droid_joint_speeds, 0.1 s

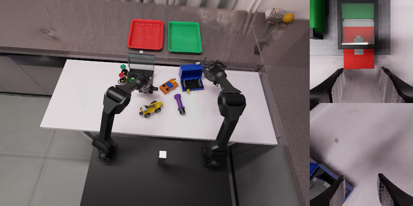R joints 3 117 -89 -23 51 59, 470 -329 105, 31 -28 -91, -67 -74 -1, 40. L joints -28 121 -79 11 35 -33, 409 104 23, 30 -1 -95, -5 -100 0, 44. Camera -179 37 995, 46 0 -89, 5 -100 2

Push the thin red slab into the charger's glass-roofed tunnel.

[0.00, 0.00, 0.00, 0.00, 0.00, 0.00, 0.59, -0.07, 0.02, -0.04, 0.09, -0.01, -0.17, 0.56]
